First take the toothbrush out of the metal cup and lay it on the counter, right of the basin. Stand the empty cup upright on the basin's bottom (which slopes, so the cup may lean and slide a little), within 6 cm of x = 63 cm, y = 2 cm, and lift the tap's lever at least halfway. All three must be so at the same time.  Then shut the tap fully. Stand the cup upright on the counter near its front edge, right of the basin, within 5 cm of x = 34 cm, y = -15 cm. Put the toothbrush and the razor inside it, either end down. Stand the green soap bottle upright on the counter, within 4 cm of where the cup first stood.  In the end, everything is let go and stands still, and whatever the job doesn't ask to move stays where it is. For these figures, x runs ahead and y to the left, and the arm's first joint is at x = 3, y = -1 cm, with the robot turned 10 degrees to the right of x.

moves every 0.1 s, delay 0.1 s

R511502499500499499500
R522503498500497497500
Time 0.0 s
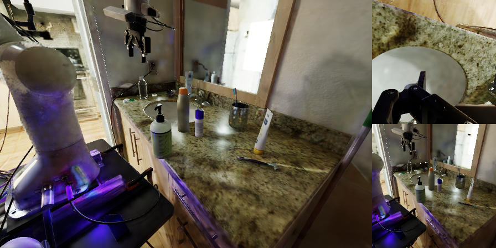C526 R446514437482597517425476561088e397436323

R545507495500494494493
R566509493500492491493
R583511492500490489489
R591512492500489489495
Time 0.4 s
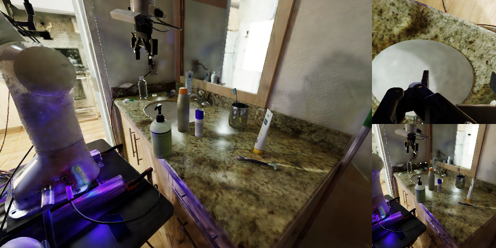C526 R456516435487598516420480557080e399435325

R594513492499488488490
R595513493499488488495
R595513493499488487489
R595513494498488487494
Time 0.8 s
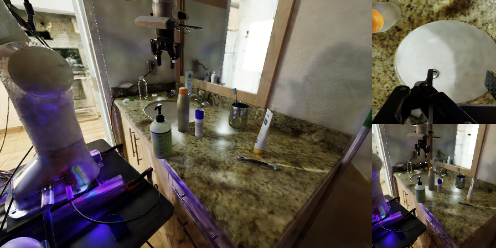C526 R482520431497599516413489548070e406432333

R595513493498488487489
R596513493498487487495
R597513492498487487490
R598513492498487487495
